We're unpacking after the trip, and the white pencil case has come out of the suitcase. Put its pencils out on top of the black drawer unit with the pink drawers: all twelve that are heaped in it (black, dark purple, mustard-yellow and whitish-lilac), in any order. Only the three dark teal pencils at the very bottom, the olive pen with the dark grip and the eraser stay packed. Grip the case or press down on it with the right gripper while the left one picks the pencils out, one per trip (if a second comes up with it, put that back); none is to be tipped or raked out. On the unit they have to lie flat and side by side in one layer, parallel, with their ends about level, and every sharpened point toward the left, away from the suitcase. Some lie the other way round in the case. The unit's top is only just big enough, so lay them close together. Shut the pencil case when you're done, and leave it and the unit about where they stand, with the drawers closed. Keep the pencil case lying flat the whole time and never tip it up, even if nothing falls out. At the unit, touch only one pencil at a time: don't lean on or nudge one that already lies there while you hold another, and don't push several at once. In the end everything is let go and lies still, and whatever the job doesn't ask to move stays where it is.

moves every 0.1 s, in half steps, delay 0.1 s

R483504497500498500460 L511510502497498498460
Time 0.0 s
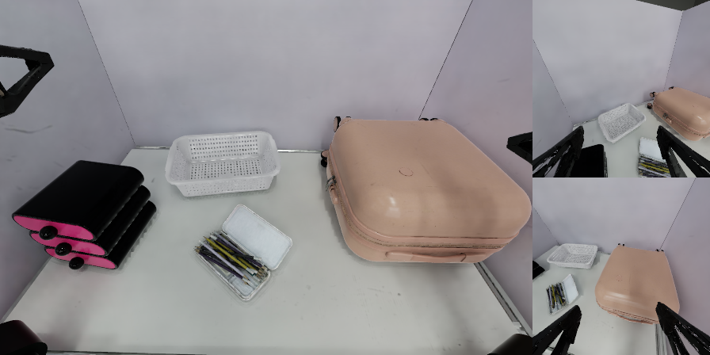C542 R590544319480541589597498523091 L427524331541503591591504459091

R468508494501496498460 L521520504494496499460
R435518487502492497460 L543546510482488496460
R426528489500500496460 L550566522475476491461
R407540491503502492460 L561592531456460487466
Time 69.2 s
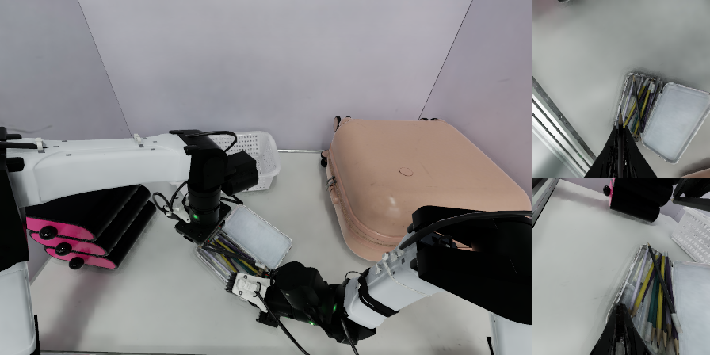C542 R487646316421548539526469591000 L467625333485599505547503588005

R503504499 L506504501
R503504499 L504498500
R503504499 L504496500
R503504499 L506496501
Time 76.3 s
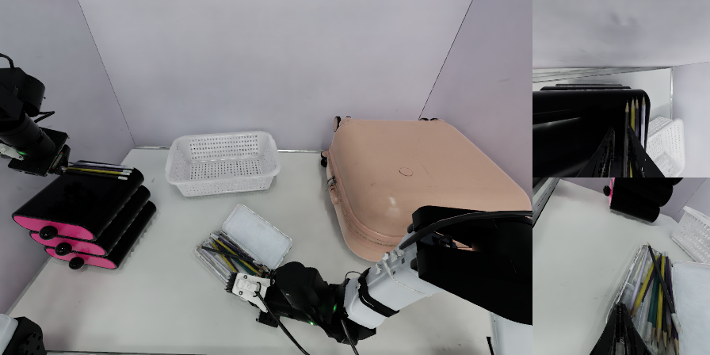C542 R487646316421548539526469591000 L382596366478589541516462591014

R503504499 L662432448497504493500
R503504499 L663460447488500490500
R503504499 L661478443481498488500
R503504499 L657496445474496489500
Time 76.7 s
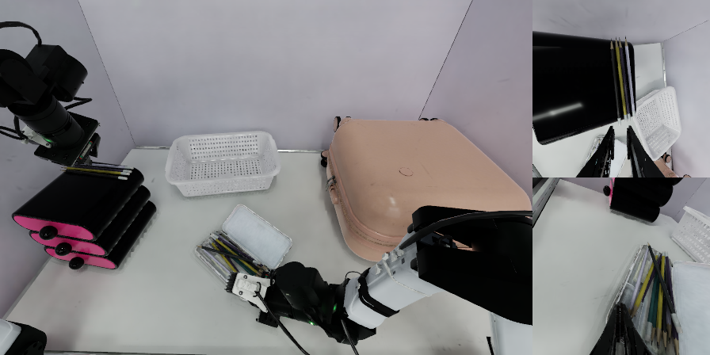C542 R487646316421548539526469591000 L411587360486589542526462589014

R503504499 L657510445470496488500
R503504499 L657522442467498489500
R503504499 L654530439465498488500
R502504501 L654546436464500487500
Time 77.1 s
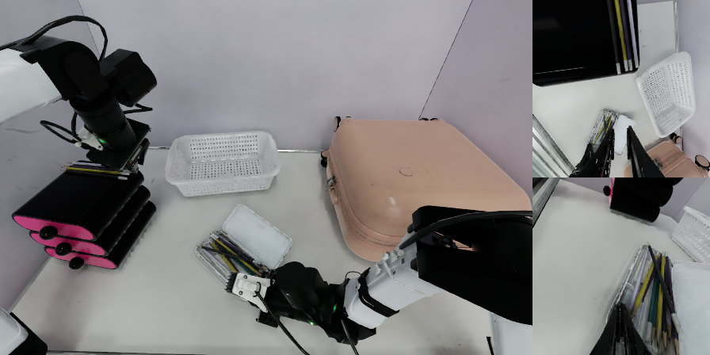C542 R487646316421548539526469591000 L438589354491595531532473591014

R503504499 L651560436462500486500
R503504499 L635592439461500487500
R502504501 L622612444461500490500
R503504499 L595638458469498493500
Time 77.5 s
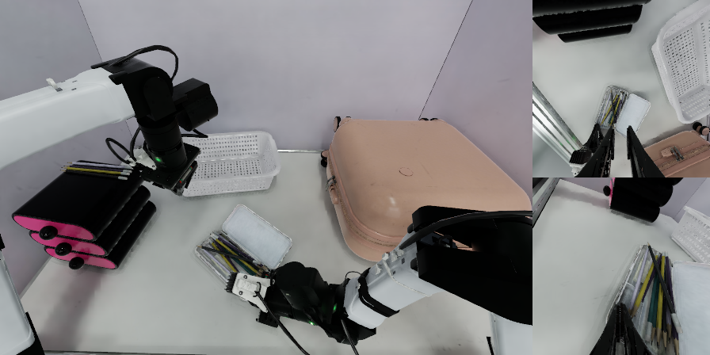C542 R487646316421548539526469591000 L461604345495599513537490592014

R502504501 L577660468474496496500
R503504499 L550664480481494497500
R502504501 L541652491486492496500
R502504501 L531622500492492495500
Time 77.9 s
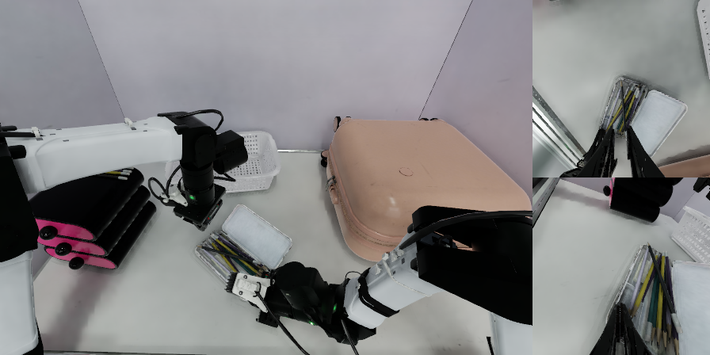C542 R487646316421548539526469591000 L466626341491600503538501592014

R503504499 L524600503494492494500
R503504499 L519572503497492493500
R502504501 L514554500496492495500
R502504501 L512532496496494495500
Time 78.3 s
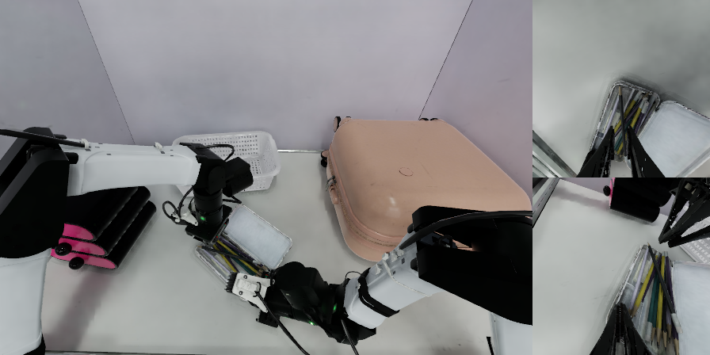C542 R487646316421548539526469591000 L468639342491600502538501593014

R503504499 L509518494495494497500
R503504499 L505512489494494499500
R502504501 L501510487494494499500
R502504501 L500510486491494499500
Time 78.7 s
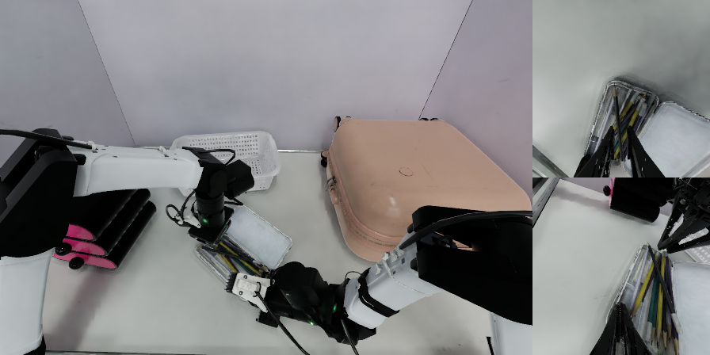C542 R487646316421548539526469591000 L469640343493600504537499593014

R502504501 L500510486491494499500
R503504499 L500508486491494499500
R503504499 L500508486493494500500
R503504499 L501508484493494500500
R502504501 L500508486493494500500
R502504501 L500508486493494500500
R503504499 L498508485493494500500
R503504499 L498508485493494500500
R502504501 L495514482491492499500
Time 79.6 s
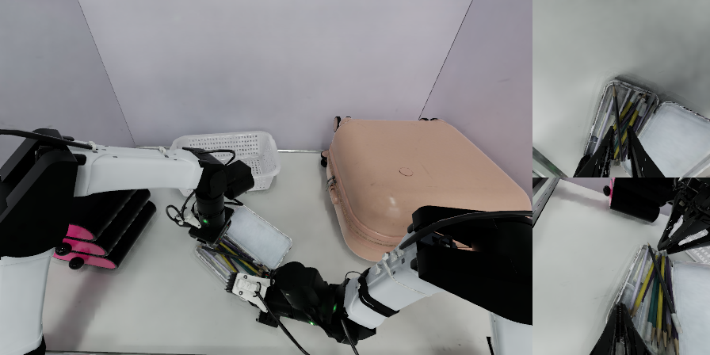C542 R487646316421548539526469591000 L469641343493600504537499593014

R503504499 L493520481491492499500
R503504499 L495526482491492499500
R503504499 L498528485494492499500
R503504499 L501526487495492497500
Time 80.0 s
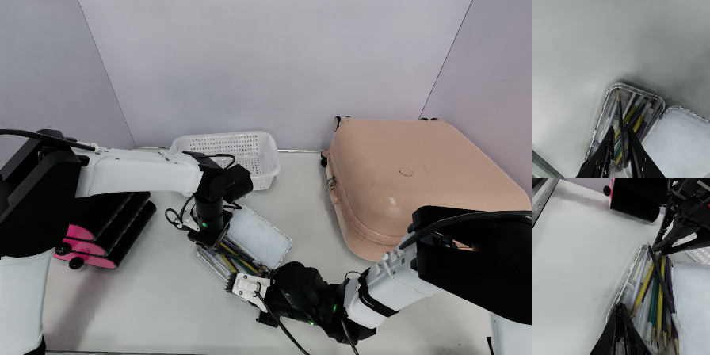C542 R487646316421548539526469591000 L468644342492600503537500593014

R503504499 L501526487494492499500
R503504499 L500520488494494499500
R503504499 L502516489494494499500
R503504499 L501512494493494500500
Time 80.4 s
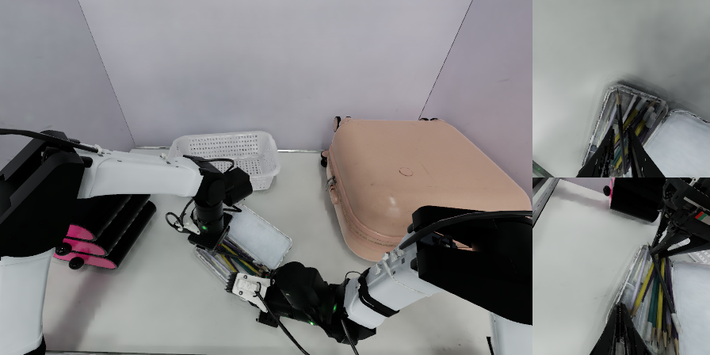C542 R487646316421548539526469591000 L468645342493600504537499593014

R502504501 L502508497493494500500
R502504501 L502506497491494499500
R502504501 L502502497493494500500
R503504499 L504498498494494499500
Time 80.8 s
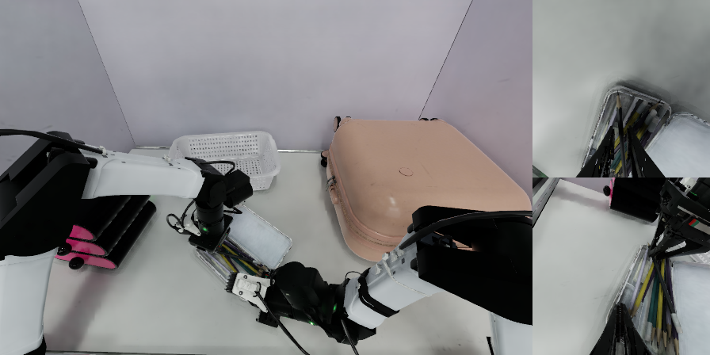C542 R487646316421548539526469591000 L468647342492600503537500593014

R503504499 L506496499494494499500
R502504501 L506496499495494497500
R503504499 L506496499495494497500
R503504499 L504498498495494497500
R502504501 L502498497494494499500
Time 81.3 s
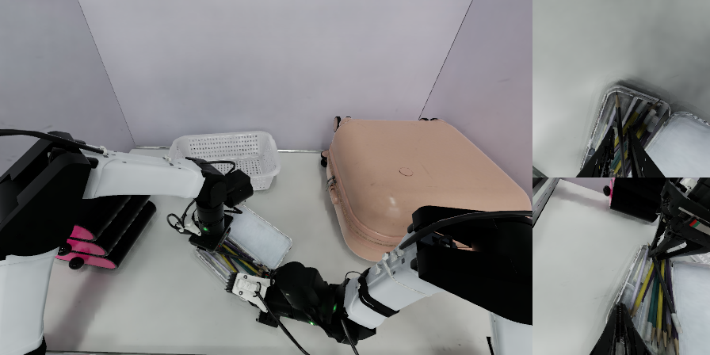C542 R487646316421548539526469591000 L468646342493600503537500593014

R503504499 L502498497494494499500
R503504499 L502496497494494499500
R502504501 L502496497494494499500
R502504501 L502496497494494499500
R503504499 L502496497494494499500
R503504499 L504498498494494499486
R502504501 L502498497494494499486
R503504499 L500500496494494499494
R503504499 L499498494494494499500
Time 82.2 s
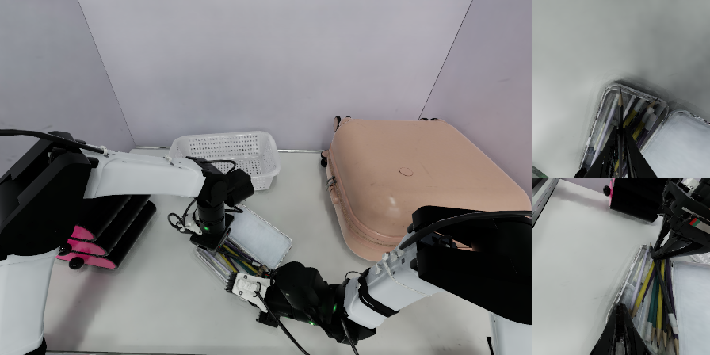C542 R487646316421548539526469591000 L469646342493600503537500593005

R502504501 L499498494494494499500
R502504501 L499498494494494499500
R503504499 L498498496496494500496
R503504499 L498498496496494500496
R502504501 L502472501498494496496
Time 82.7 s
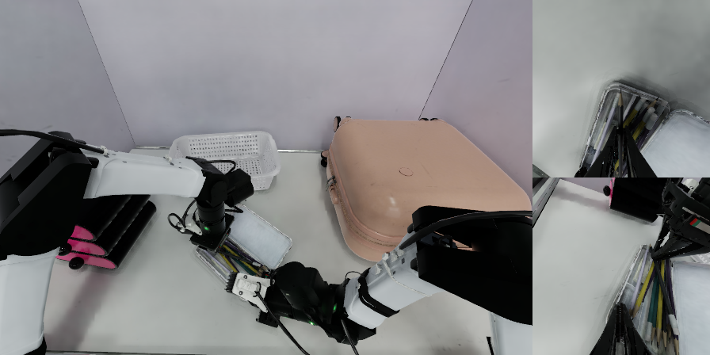C542 R487646316421548539526469591000 L469646342494600503536500593005

R503504499 L507446504500496496496
R502504501 L505426503500496496496
R502504501 L502414501500496496496
R502504501 L503404488497496493496
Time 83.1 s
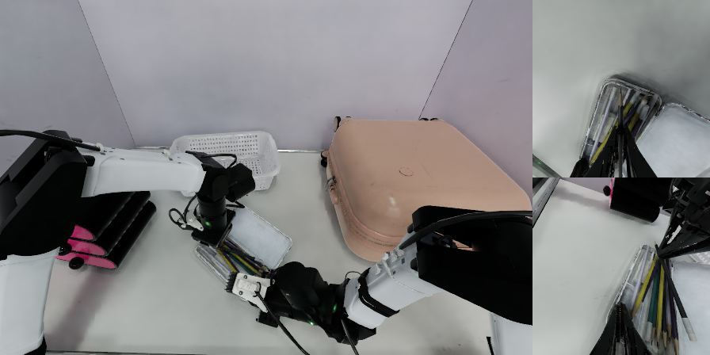C542 R487646316421548539526469591000 L471640343495600503536499593005

R503504499 L505394477497496489496
R503504499 L514398471495496485496
R502504501 L517410466495496485496
R502504501 L513436468496498488496
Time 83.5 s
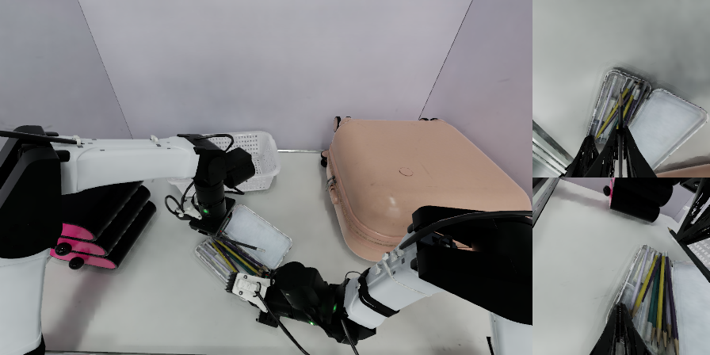C542 R487646316421548539526469591000 L472629342500600502535498594005

R503504499 L506460475495498492496
R503504499 L502492478494498499496
R503504499 L500512481493498500496
R503504499 L499512483494498501496
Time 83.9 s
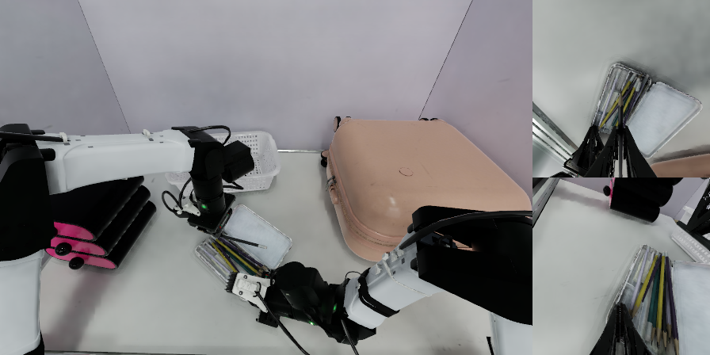C542 R487646316421548539526469591000 L473628341500600500535500594005

R503504499 L499512483
R503504499 L499510483
R503504499 L501508484
R503504499 L501508484
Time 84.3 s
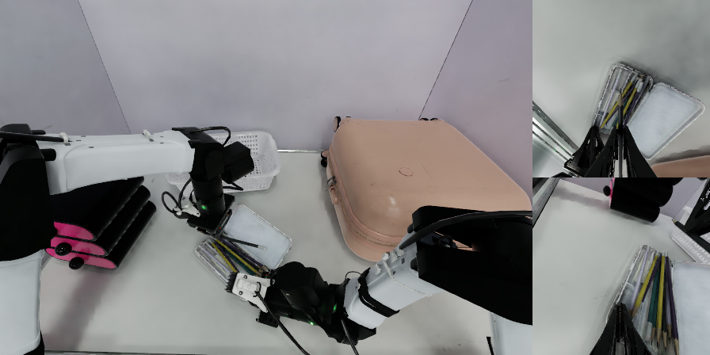C542 R487646316421548539526469591000 L473629341500600500534500594005

R503504499 L500508486
R503504499 L500508486
R503504499 L500508486
R502504501 L501508484
R502504501 L500508486
R503504499 L500508486
R503504499 L499508487
R503504499 L499506487
R502504501 L500506488
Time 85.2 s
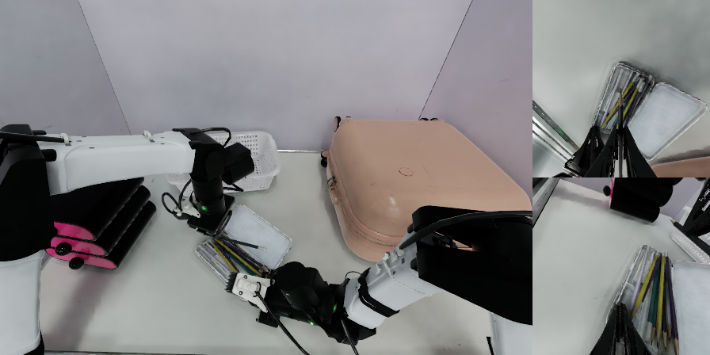C542 R487646316421548539526469591000 L472629340500600499534501594005

R503504499 L499504490
R501504498 L499504490
R503504499 L499504490
R503504499 L499504490
R503504499 L499504490
R503504499 L501504491
R502504501 L500504493
R502504501 L500502496
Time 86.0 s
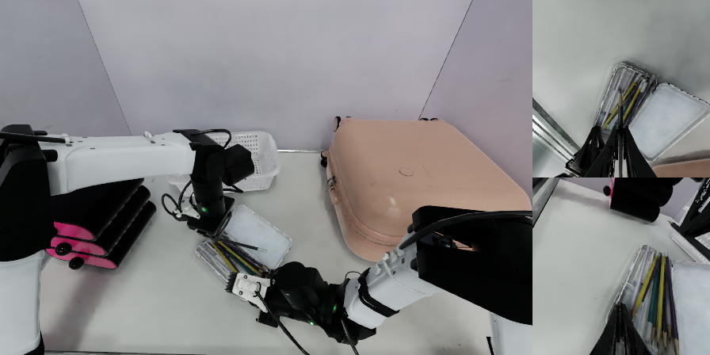C542 R487646316421548539526469591000 L473629339500600498534502594005

R503504499
R503504499
R503504499
R503504499 L496482500499500497496
R502504501 L492462502
R503504499 L476422508503498495496
R503504499 L465382514507498493496
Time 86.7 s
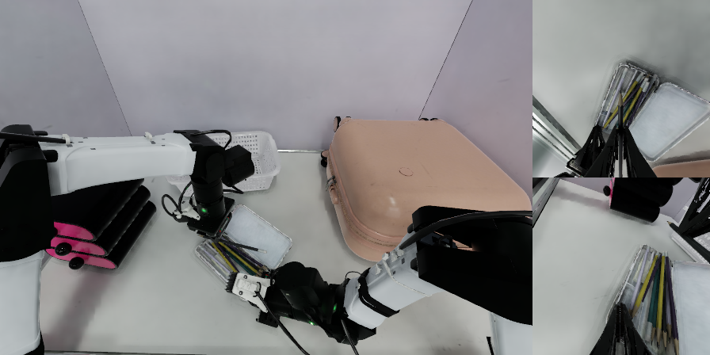C542 R487646316421548539526469591000 L472629338499600496534504594005

R502504501 L444338526518496490496
R502504501 L422312531526494488496
R503504499 L394312530531492491496
R503504499 L375326530533490497496
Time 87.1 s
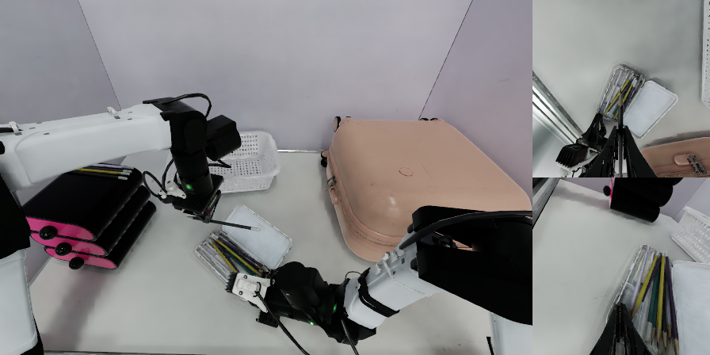C542 R487646316421548539526469591000 L465607342506600505529493596005

R502504501 L353358535534490502496
R502504501 L337386542535490505496
R503504499 L321418544536490506496
R502504501 L314438544538492507496
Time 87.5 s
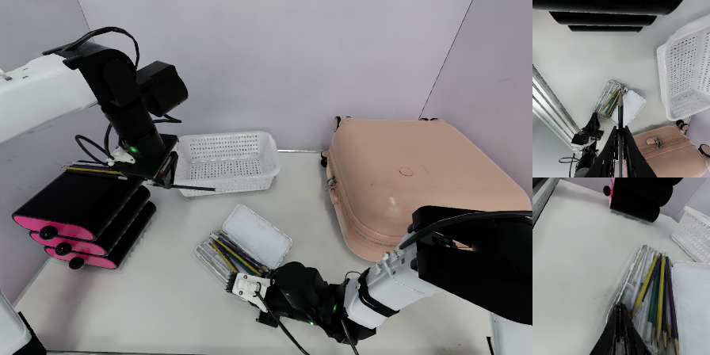C542 R487646316421548539526469591000 L444589348507598520519479596005

R502504501 L311462542537494509496
R503504499 L319470552540496508496
R503504499 L324482559537500509496
R502504501 L328488564535504508496
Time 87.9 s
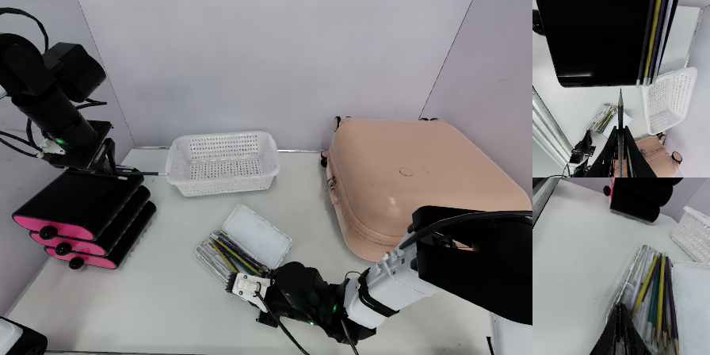C542 R487646316421548539526469591000 L413587351502595531508469595005

R502504501 L353508568531508507496
R503504499 L378524570527512505496
R502504501 L420534568523516505496
R502504501 L443534568520516506496
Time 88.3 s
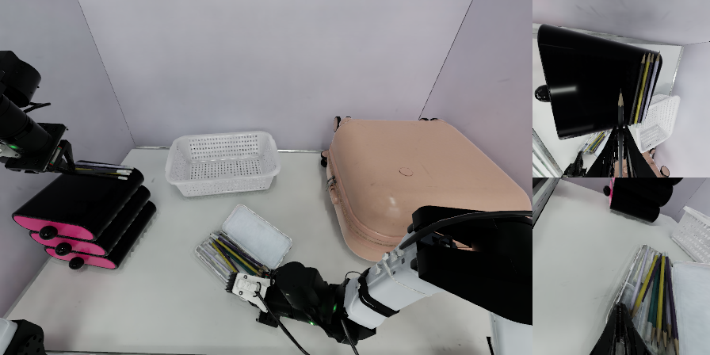C542 R487646316421548539526469591000 L392593357500593536505464593005

R503504499 L463530562516516505496
R502504501 L472524556514512504496
R502504501 L478508543514510504496
R503504499 L484494533516506505496
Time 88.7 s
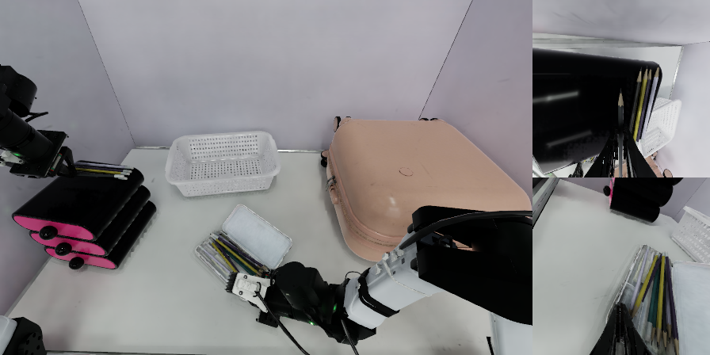C542 R487646316421548539526469591000 L389599362501593538509462592005

R503504499 L486492519509506508496
R502504501 L484496507504504509496
R503504499 L485496505504504509496
R502504501 L487496506502504508496
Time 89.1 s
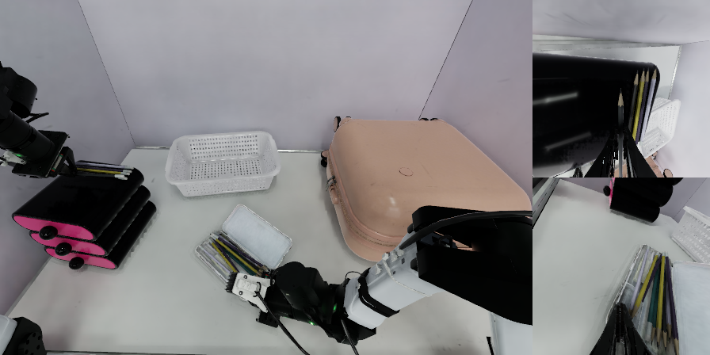C542 R487646316421548539526469591000 L388599363501592538510462592005

R502504501 L487496506503502507496
R503504499 L487494506503502507496
R503504499 L487494506505502508496
R503504499 L487494506505502508496
R502504501 L487494506503502507496
R502504501 L486494508505502508496
R502504501 L486492508505502508496
R503504499 L486492508505502508496
R503504499 L486492508505502508496
R502504501 L486492508505502508496
R502504501 L486492508505502508496
R503504499 L487492509505502508496
R502504501 L490492508504502505496
R502504501 L492492509
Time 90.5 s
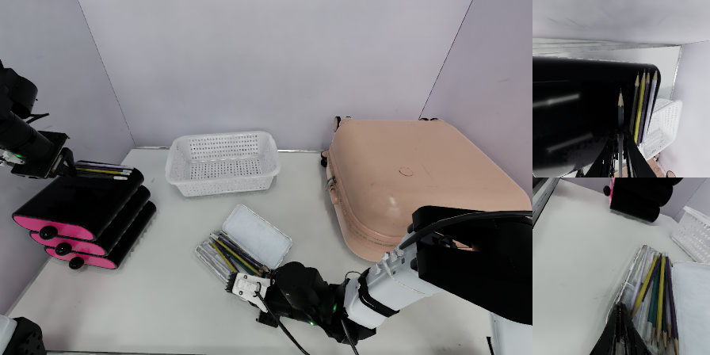C542 R487646316421548539526469591000 L388600363500593537511463592005

R501504498 L487494520509502501496
R503504499 L482498533513500499496
R502504501 L478500538513500499496
R502504501 L481506538509500496496
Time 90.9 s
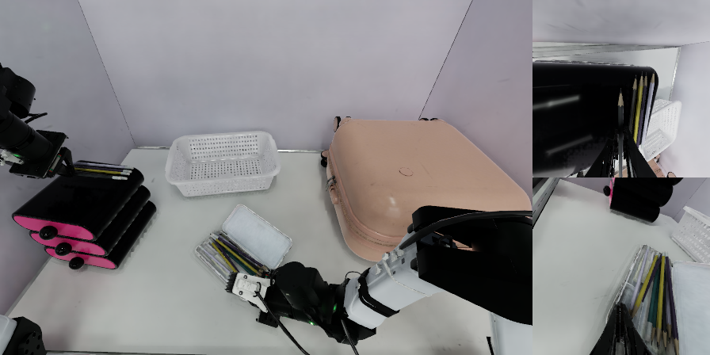C542 R487646316421548539526469591000 L385600364499592539511461591005

R502504501 L491504530507502497496
R503504499 L495498523507502497496
R502504501 L497494512506502499496
R503504499 L498494503502502501496
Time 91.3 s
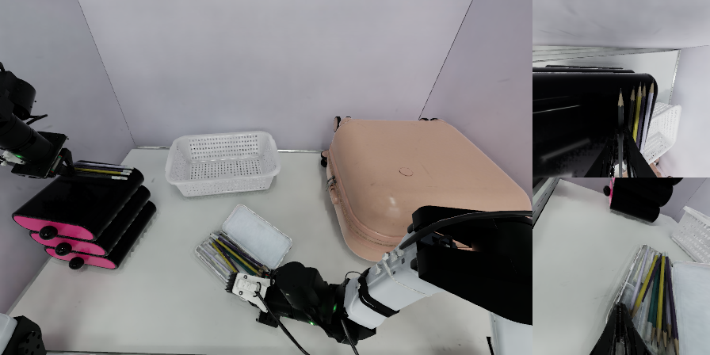C542 R487646316421548539526469591000 L384602366499592539512462592005

R503504499 L498496503
R502504501 L500496504
R502504501 L500494504
R502504501 L500494504
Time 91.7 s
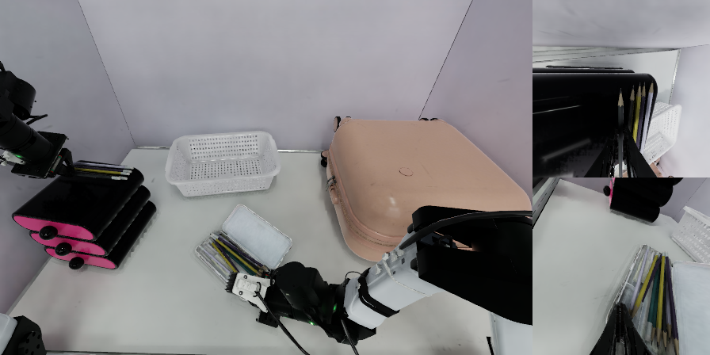C542 R487646316421548539526469591000 L384602366499592539512462592005

R503504499 L500494504
R502504501 L500496504
R502504501 L500494504
R503504499 L500494504
R503504499 L500494504
R503504499 L500496504
R502504501 L500496504
R502504501 L500496504
R503504499 L500496504
R502504501 L500496512507500497496
R503504499 L502498520509500496496
R503504499 L503502521509500496496
R502504501 L502504520509500496496
R502504501 L502508515505500496496
R502504501 L503512511
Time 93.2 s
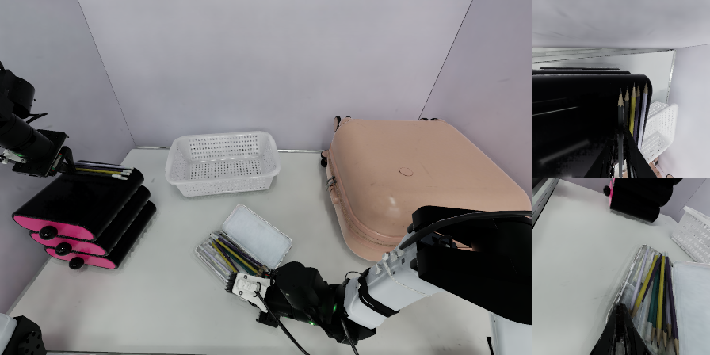C542 R487646316421548539526469591000 L384601368499591542513459590005

R503504499 L502514508
R502504501 L501512506
R502504501 L501512498498498499514
R502504501 L501516491494498501509
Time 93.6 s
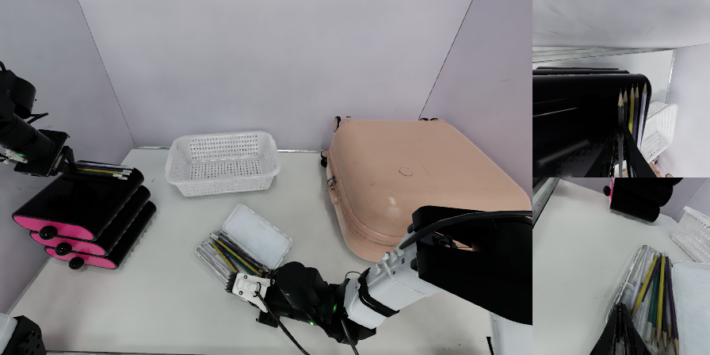C542 R487646316421548539526469591000 L384601368499591541513459590011

R503504499 L501516491494498501507
R503504499 L501516491
R502504501 L500504486
R502504501 L501494479
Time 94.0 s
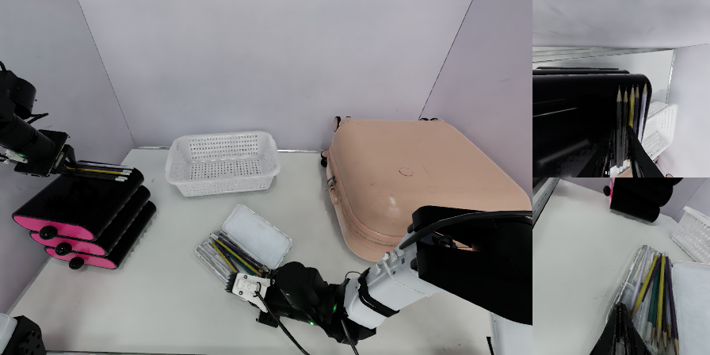C542 R487646316421548538526469591000 L384601368499591541513459590014

R502504501 L507468467499498502500
R502504501 L512442455503498502500
R502504501 L552420450507502504500
R503504499 L592402447507506507500
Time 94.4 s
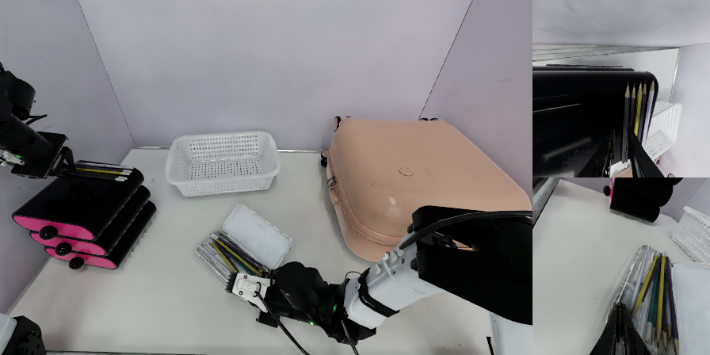C542 R487646316421548538526469591000 L387597363499592540514460591014

R502504501 L643416448505512508500
R503504499 L669442448497512505500
R503504499 L672472447489508507500
R502504501 L666486450484506507500
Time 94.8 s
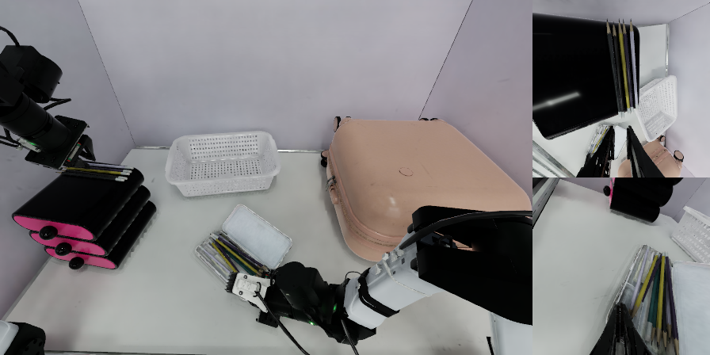C542 R487646316421548538526469591000 L416587357503591541530460587014

R502504501 L662500456480504509500
R503504499 L660516459476506508500
R503504499 L659530458472506511500
R503504499 L657536457472508511500
